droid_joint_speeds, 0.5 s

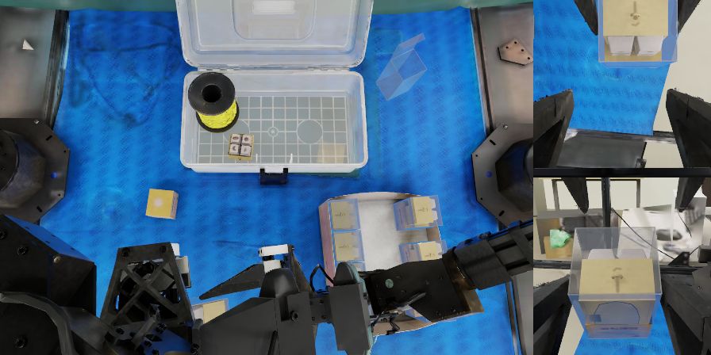R joints 30 21 24 26 -56 -18, -214 66 230, -13 98 12, 99 13 -1, 50. L joints -28 16 -28 -4 107 -37, -208 106 288, -2 10 -99, -99 -13 0, 56. Camera -138 10 678, 20 0 -98, 1 -100 0

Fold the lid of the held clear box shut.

[0.03, -0.37, 0.08, 0.55, 0.92, -0.95, 0.37, 0.10, -0.81, 1.38, 0.16, -1.03, 0.29, 0.10]
